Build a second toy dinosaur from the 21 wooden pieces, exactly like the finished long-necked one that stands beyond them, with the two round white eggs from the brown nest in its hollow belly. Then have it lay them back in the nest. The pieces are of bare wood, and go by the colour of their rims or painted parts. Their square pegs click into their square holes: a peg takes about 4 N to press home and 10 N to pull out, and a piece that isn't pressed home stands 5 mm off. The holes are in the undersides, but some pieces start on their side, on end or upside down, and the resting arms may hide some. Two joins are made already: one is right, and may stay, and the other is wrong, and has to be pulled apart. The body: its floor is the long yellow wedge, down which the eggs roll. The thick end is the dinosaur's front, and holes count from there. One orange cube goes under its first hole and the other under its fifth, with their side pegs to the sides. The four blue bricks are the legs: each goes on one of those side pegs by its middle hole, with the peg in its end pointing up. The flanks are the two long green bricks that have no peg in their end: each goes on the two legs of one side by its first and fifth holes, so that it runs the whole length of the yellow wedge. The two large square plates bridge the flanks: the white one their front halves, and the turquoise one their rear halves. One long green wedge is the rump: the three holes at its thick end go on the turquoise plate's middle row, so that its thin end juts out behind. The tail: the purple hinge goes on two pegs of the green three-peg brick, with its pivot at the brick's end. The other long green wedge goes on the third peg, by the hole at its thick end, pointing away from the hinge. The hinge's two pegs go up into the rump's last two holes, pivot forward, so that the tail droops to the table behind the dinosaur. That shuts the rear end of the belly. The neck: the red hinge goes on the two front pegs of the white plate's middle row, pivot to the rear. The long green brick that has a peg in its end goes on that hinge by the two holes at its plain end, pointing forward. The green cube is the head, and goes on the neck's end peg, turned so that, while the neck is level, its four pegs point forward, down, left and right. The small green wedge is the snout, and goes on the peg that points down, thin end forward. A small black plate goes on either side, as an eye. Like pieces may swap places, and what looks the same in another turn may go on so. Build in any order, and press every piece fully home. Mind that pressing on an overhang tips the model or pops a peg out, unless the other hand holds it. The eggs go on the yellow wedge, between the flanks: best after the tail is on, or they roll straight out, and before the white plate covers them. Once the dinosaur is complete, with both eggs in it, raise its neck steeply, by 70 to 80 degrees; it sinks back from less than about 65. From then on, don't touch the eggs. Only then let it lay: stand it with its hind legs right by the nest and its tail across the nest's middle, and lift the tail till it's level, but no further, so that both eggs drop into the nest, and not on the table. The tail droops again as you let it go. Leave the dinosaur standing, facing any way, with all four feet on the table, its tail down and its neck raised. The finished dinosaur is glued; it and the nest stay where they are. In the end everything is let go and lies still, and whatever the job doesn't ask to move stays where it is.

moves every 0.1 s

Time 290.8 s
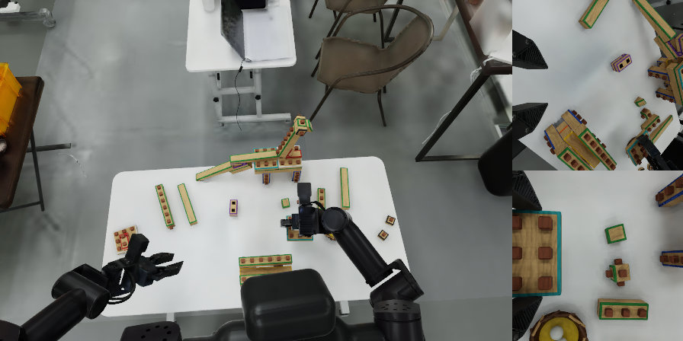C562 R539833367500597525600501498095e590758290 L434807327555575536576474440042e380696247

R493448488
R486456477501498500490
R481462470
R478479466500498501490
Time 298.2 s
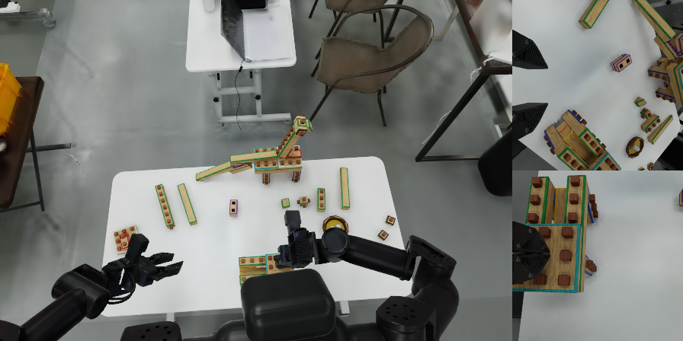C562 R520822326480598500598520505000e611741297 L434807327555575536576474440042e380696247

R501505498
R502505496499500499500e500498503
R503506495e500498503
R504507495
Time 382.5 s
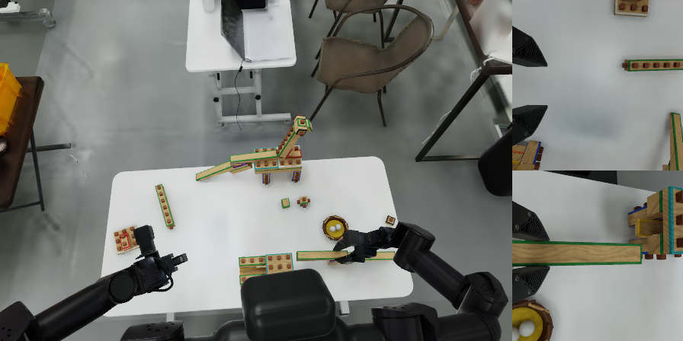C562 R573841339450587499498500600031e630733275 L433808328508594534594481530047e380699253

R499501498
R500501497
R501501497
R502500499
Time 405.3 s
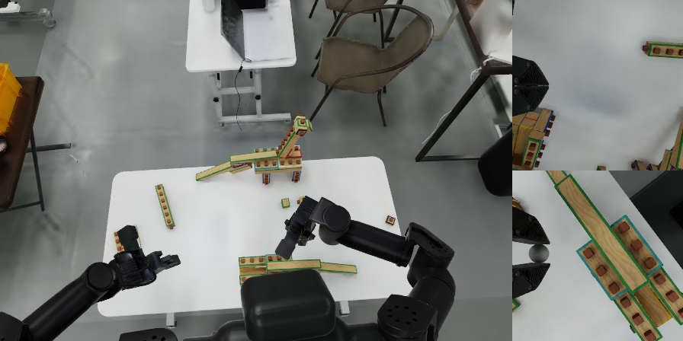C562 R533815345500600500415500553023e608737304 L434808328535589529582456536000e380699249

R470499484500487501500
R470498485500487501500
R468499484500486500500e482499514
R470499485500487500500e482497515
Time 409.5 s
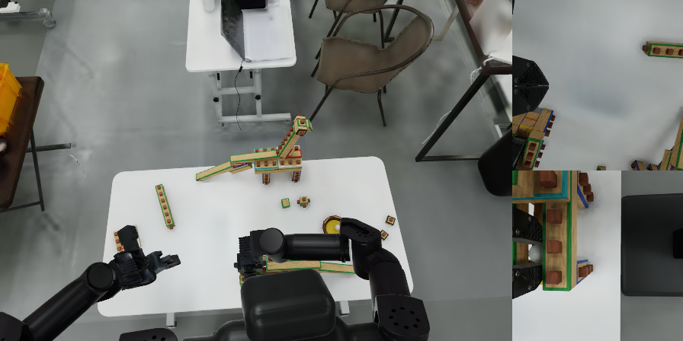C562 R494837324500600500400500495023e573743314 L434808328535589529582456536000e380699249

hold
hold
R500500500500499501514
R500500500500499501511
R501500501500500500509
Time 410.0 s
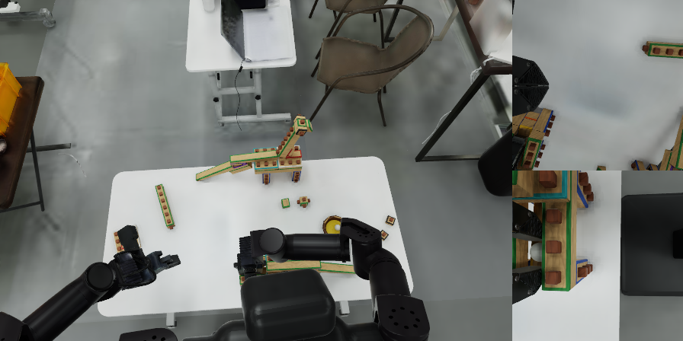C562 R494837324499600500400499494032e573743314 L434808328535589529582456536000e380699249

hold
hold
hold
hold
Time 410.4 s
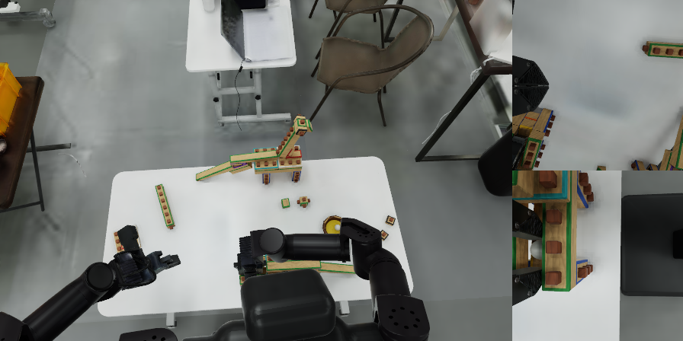C562 R494837324499600500400499494034e574743314 L434808328535589529582456536000e380699249

R500480501
R500461501
R501448504501501501500
R507447507501502501500
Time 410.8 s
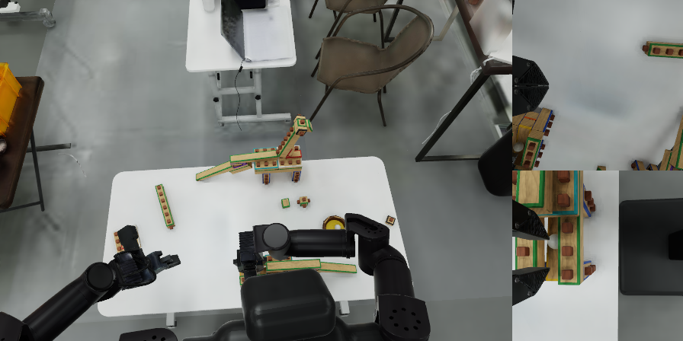C562 R495825323501600499400501495034e577740316 L434808328535589529582456536000e380699249

R517461512501505501500
R525476517501507501500
R531484517500508500500
R519490511500505500500
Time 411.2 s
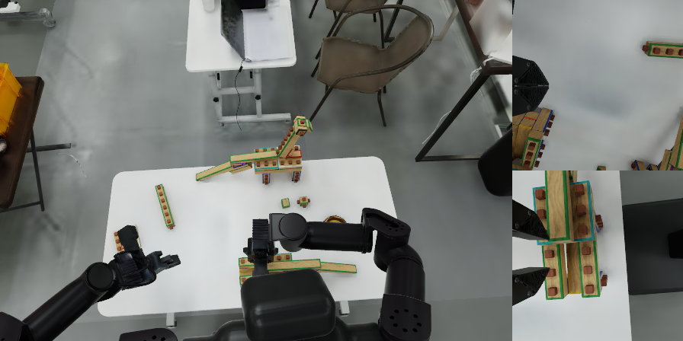C562 R503813329500600500400500503034e587736317 L434808328535589529582456536000e380699249

R520493512501505500500
R526494513500507500500
R534494519500509500500
R521496512501506500500e518488500
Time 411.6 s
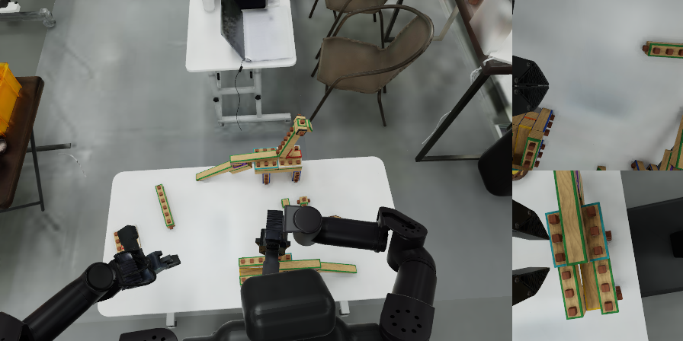C562 R513810335500600500401500513034e596733315 L434808328535589529582456536000e380699249

R521498512501505500500e517488499
R527498514500506500500
R535499518500509500500
R521499512500506500500
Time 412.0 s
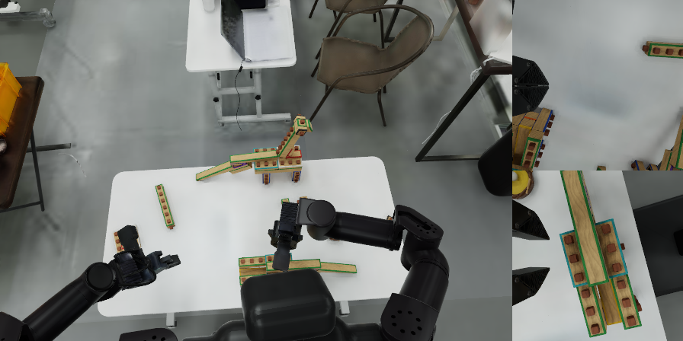C562 R523810340500600500402500522034e603729313 L434808328535589529582456536000e380699249

R521499511500505500500
R527499514500507500500
R535499520501509500500
R522499512501506500500
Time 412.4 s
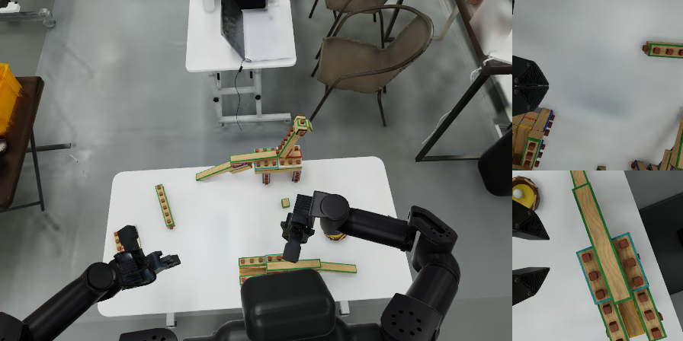C562 R533810346500600500405500530034e609727311 L434808328535589529582456536000e380699249

R522500512500506500500
R526500514500507501500
R535500519501509500500
R522499512500506500500
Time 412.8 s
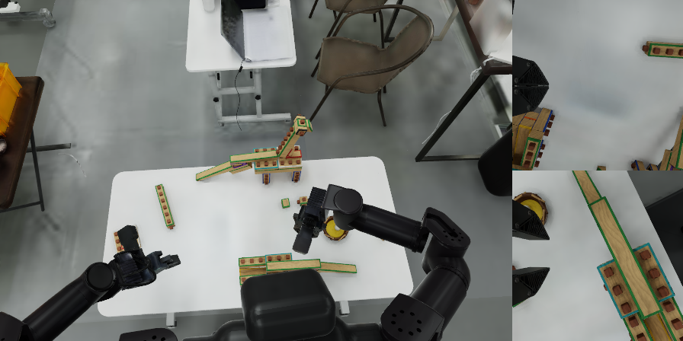C562 R543810351499600500408499539034e614724308 L434808328535589529582456536000e380699249

R521502512500505500500
R526504515500507500500
R535506518500509499500
R521503511501505500500
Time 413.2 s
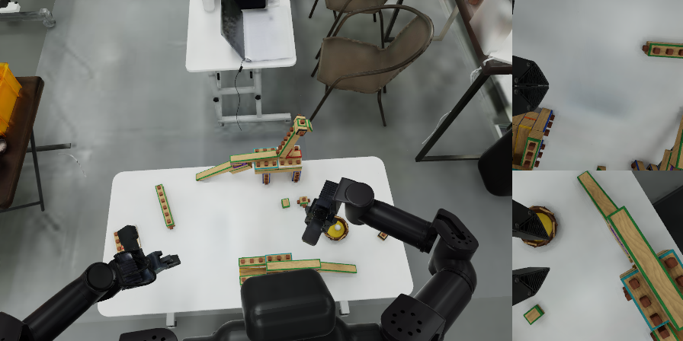C562 R553811357500600500412500547034e617723306 L434808328535589529582456536000e380699249

R520507511501505500500
R524513513500507500500
R532518515499508500500
R519511508500505500500
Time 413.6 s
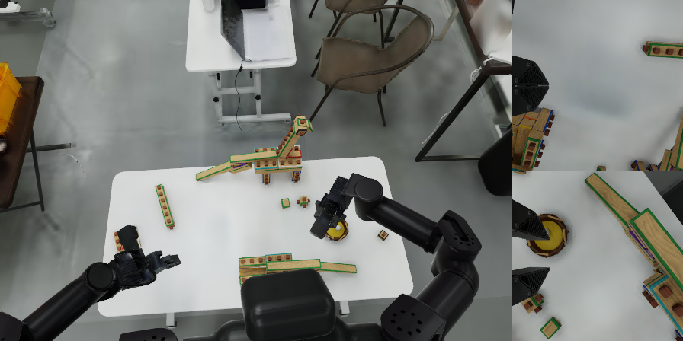C562 R562816362499600501416499554034e618723305 L434808328535589529582456536000e380699249

R517515507500505500500
R518523509500505500500
R525529510499506499500
R513518504499503500500e496510498
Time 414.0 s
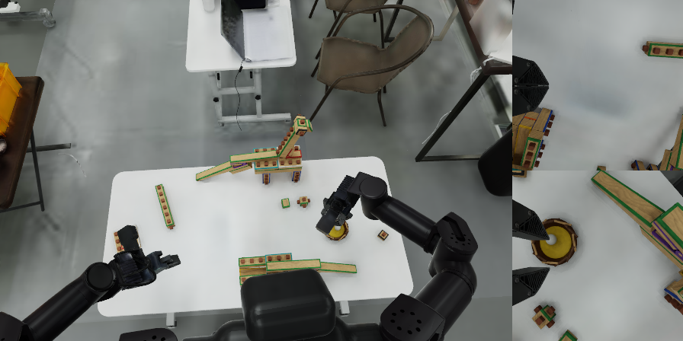C562 R569824367500600501420499560034e617725306 L434808328535589529582456536000e380699249

R511521503500503500500e494511498
R511528505500503501500
R515533504499503500500
R510522501
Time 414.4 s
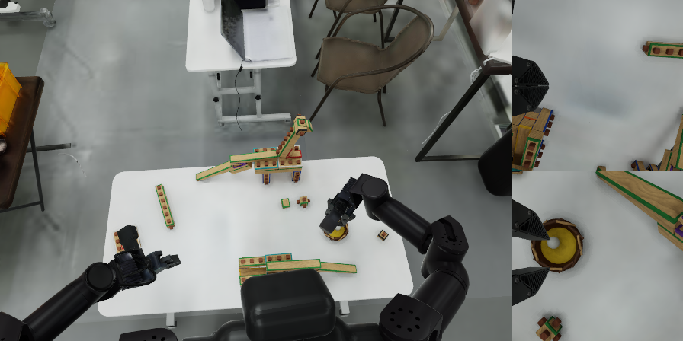C562 R574833369499600501422499563034e614728306 L434808328535589529582456536000e380699249

R506518500499502499500
R506518502
R506518501500502500500
R505515500
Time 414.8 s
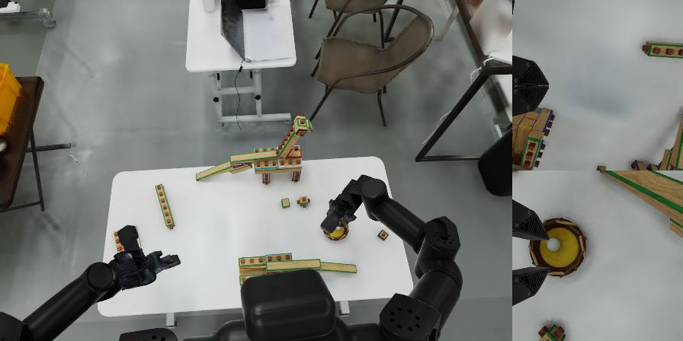C562 R576839371499600501424499565034e611731307 L434808328535589529582456536000e380699249

R504512499
R503510499
R503509500
R502509500499501500500
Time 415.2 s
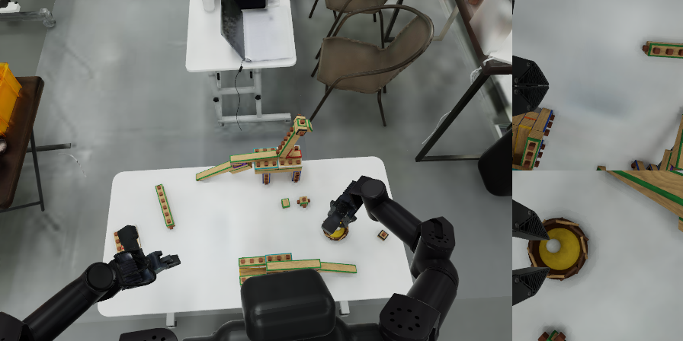C562 R577842371499600501425499566034e609732308 L434808328535589529582456536000e380699249

R502509499
R502508499
R501506498
R501503499
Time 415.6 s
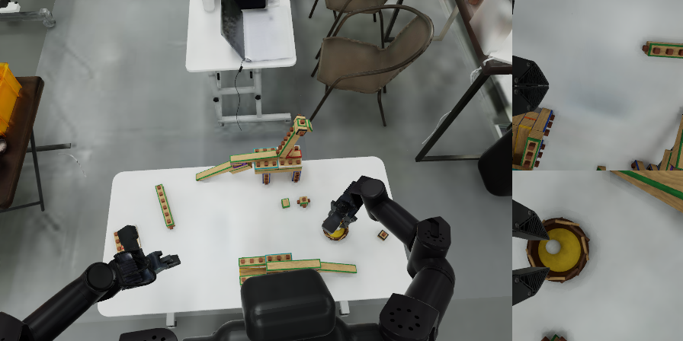C562 R578845372499600500425499567034e607733309 L434808328535589529582456536000e380699249

R499502498
R500501499
hold
R500501499
R500501498
R500501499
R501502499
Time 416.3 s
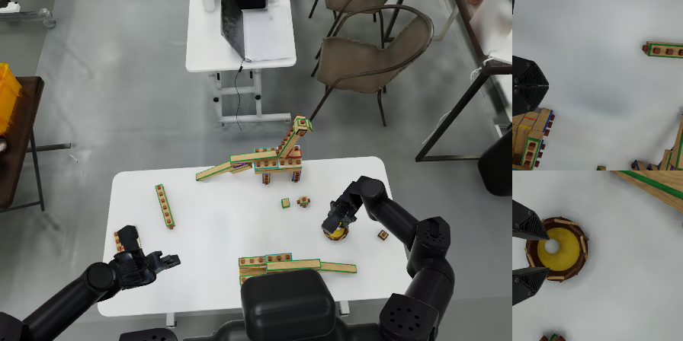C562 R578845372499600500425499566034e607733309 L434808328535589529582456536000e380699249

R501502499
hold
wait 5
R501504499500508500500
R502507498500516499500
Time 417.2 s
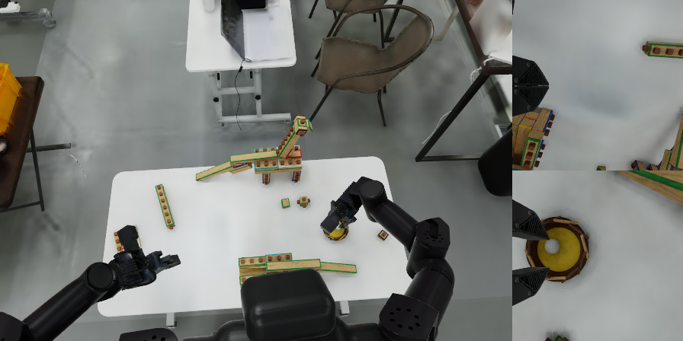C562 R578845372499600501428499569034e607733308 L434808328535589529582456536000e380699249

R503508496499519500500
R503509496499519500500
R505509497499520500500
R502509497499520500500
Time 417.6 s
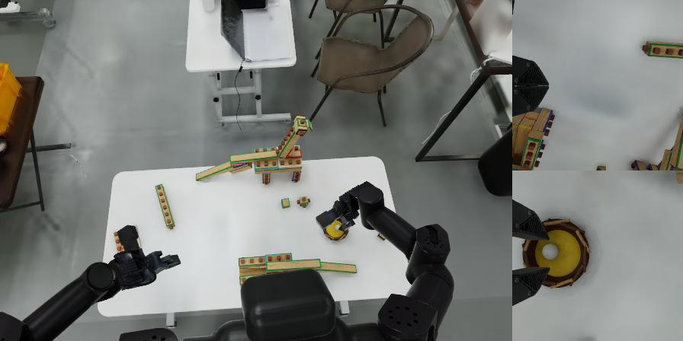C562 R580849371501600500454500589034e607737305 L434808328535589529582456536000e380699249

R501513497500516500500
R499516498500511501500
R501516498499509500500
R501509500499506500500
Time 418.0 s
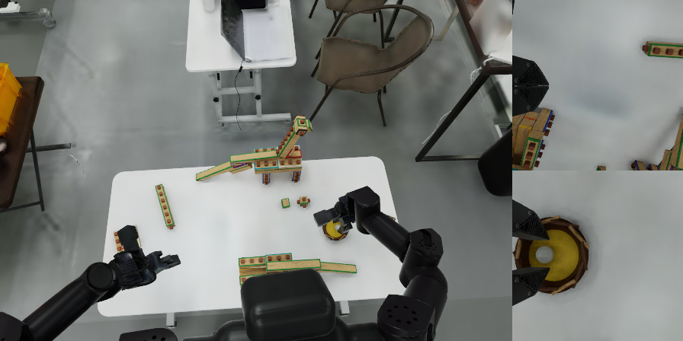C562 R581855370501600499468501595034e604740305 L434808328535589529582456536000e380699249

R499507500
R500507501
R500508500
R499507500
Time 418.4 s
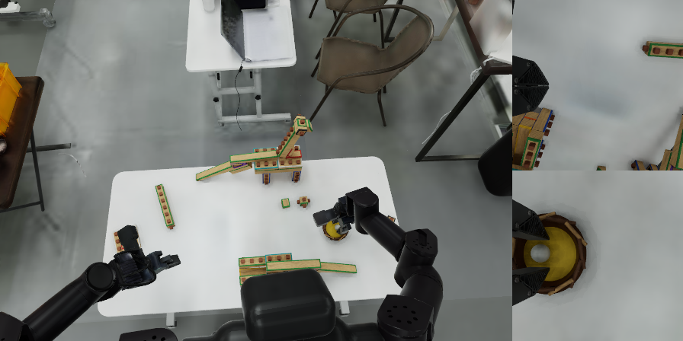C562 R581858371500600499469501595034e601741305 L434808328535589529582456536000e380699249

R500508499
R500508499
R500505499
R500502499500500500484
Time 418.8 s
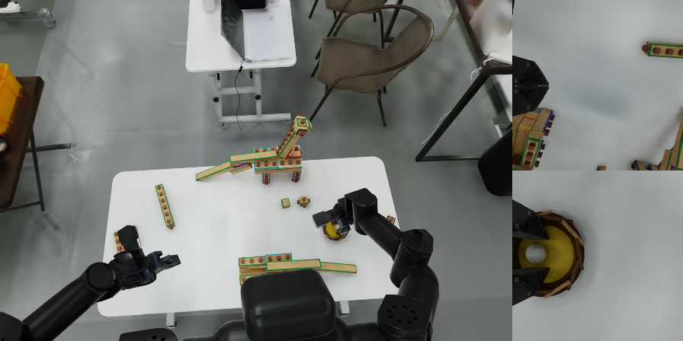C562 R581860370500600499469501595034e599742306 L434808328535589529582456536000e380699249

R500501500500500500484
R500500499500500500487
R501500500500500500494
R501500500500500500494
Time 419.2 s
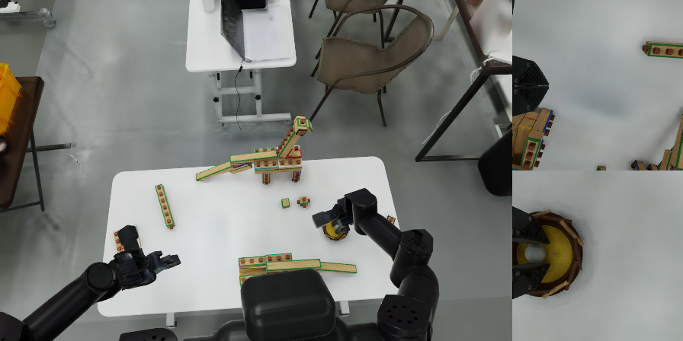C562 R580860370500600499469501595023e599742306 L434808328535589529582456536000e380699249

R502500500500500500495
R502500500500500500505
hold
hold
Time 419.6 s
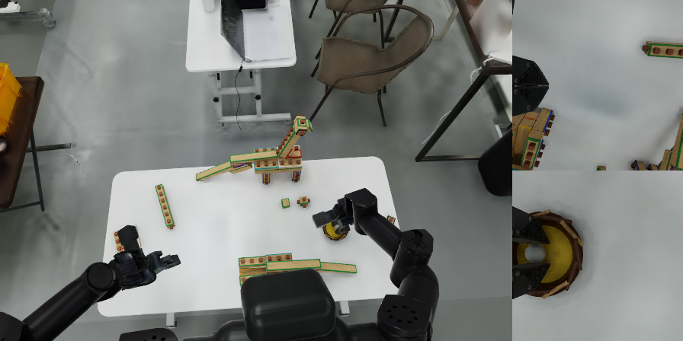C562 R580860370500600499468501595023e600742305 L434808328535589529582456536000e380699249

hold
R501480500
R501460500
R502446503
R502441504
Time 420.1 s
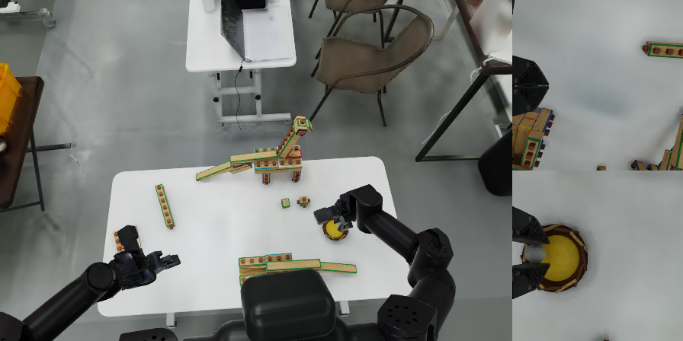C562 R580845369501600498468502595023e610737303 L434808328535589529582456536000e380699249

R501439504
R500440504
R489445498501495500500
R477449492501490500500
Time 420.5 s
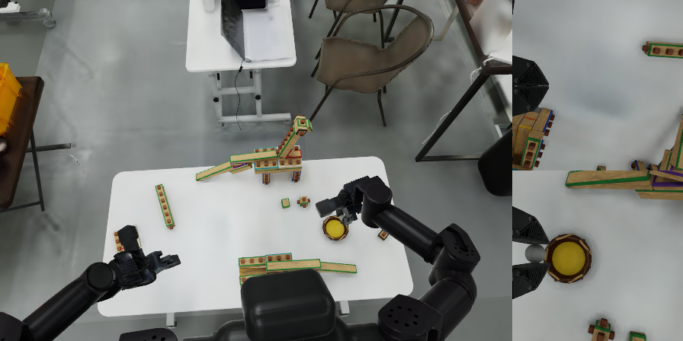C562 R577823368501600498464502593023e619729300 L434808328535589529582456536000e380699249

R470466488501487501500e506496495
R470480488501487500500e501502497
R470490484500488501500
R467493484500487501500
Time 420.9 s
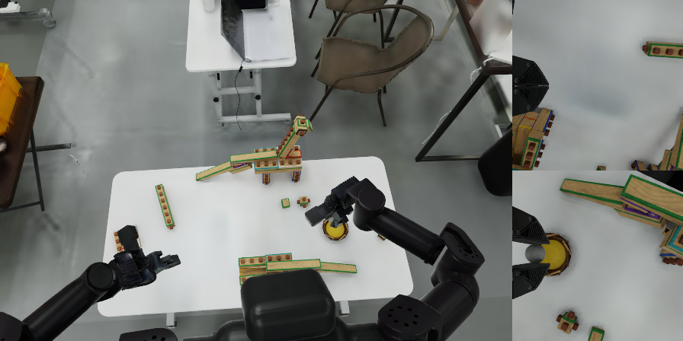C562 R565815362500600500448501585023e619728300 L434808328535589529582456536000e380699249

R468497483500486500500
R468498484500487500500
R469498485500487500500
R468498485500486500500
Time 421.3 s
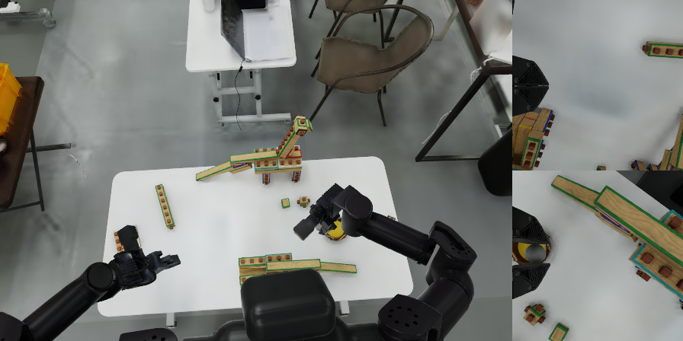C562 R553815355501600500432501574023e617730302 L434808328535589529582456536000e380699249

R469498485500487501500
R469498485500487501500
R468499485500487500500
R469499485500487500500
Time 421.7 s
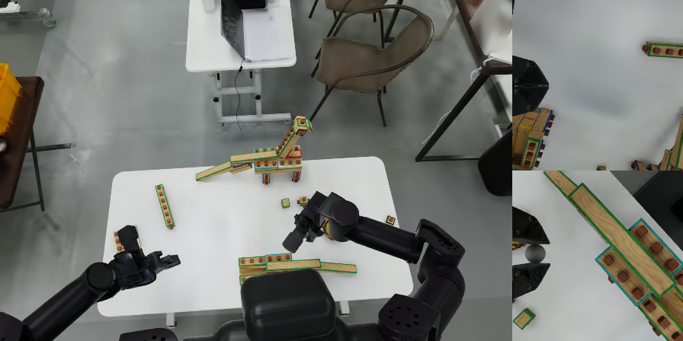C562 R540815348500600500420500560023e612733304 L434808328535589529582456536000e380699249

R469499485500487500500
R468498485500486500500
R468498485500487501500
R469498486500487500500
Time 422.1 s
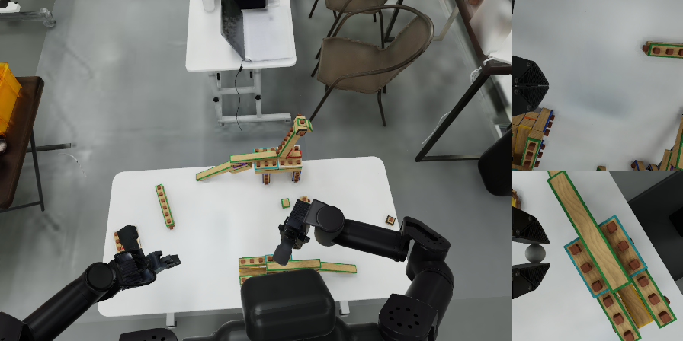C562 R530815343500600499411500546023e607735307 L434808328535589529582456536000e380699249

R468499485500486500500
R469499486500487500500
R471499486500488500500
R469499486500487500500
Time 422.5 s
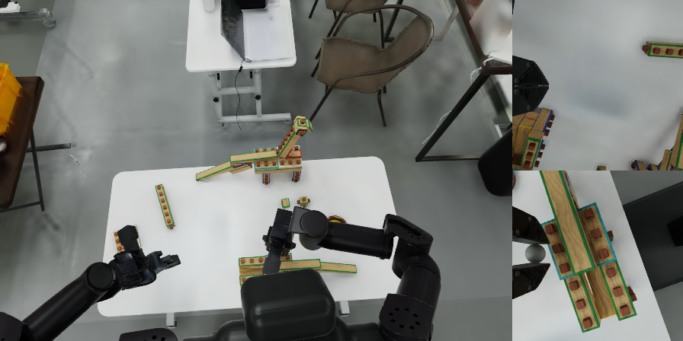C562 R516815335500600499404500527023e597737311 L434808328535589529582456536000e380699249

R470499486500487500500
R469501487500487500500
R470503487501488500500
R473503488501489500500
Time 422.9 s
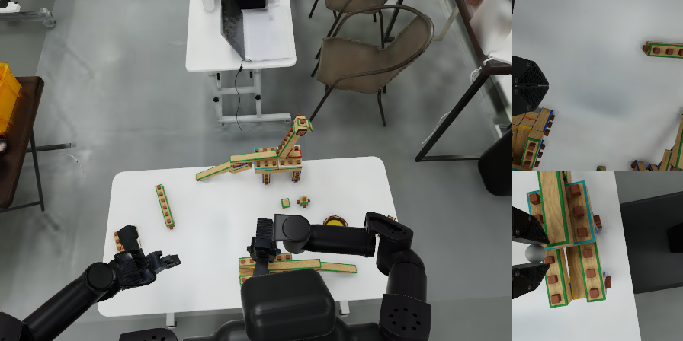C562 R504816329499600499400500509023e588738315 L434808328535589529582456536000e380699249

R482501491500492500500e484495510
R487505496500495500500e487494509
R490508499501496499500
R491508496500495499500
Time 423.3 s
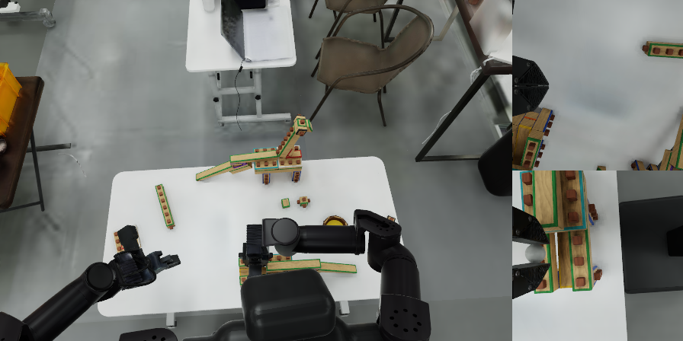C562 R498818326500600499400500501023e582738317 L434808328535589529582456536000e380699249

R492506496500496500500
R494505498500497500500
R495505499
R495505499500498500500
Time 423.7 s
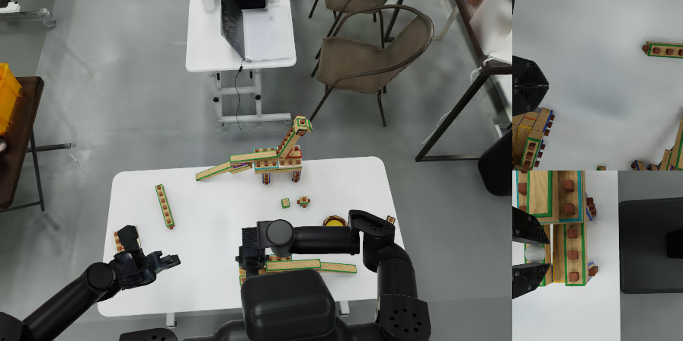C562 R496820324500600499400500497023e579738317 L434808328535589529582456536000e380699249

R495505498
R495505498500498500500
R496503498
R499501499
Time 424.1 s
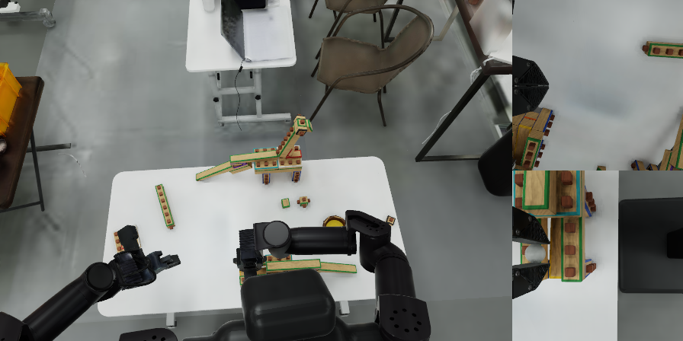C562 R494822324500600499400499495023e577739317 L434808328535589529582456536000e380699249

R500500500
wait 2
R500510501501499500500
R500519501502499499500
R502523499
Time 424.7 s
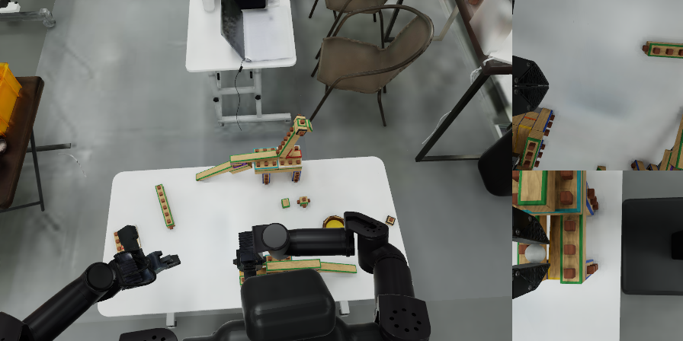C562 R494826324500600501400500494023e576740316 L434808328535589529582456536000e380699249

R501520498
R501517499
R500514499
R500510499
